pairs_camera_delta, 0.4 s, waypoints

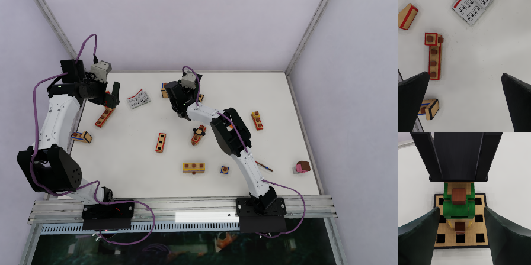R -34 -204 1065, 30 -65 70, 95 28 -16, 53. L -374 -144 885, 16 -25 95, 94 34 -7, 87. Camera 928, 2 -48 -88

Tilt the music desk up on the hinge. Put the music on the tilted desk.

R: position x=-7 y=+7 z=-37 rotation rx=+0.5 ry=-0.9 rz=+0.4 grip=+1 | L: position x=+0 y=-33 z=+54 rotation rx=-2.3 ry=+6.5 rz=+13.6
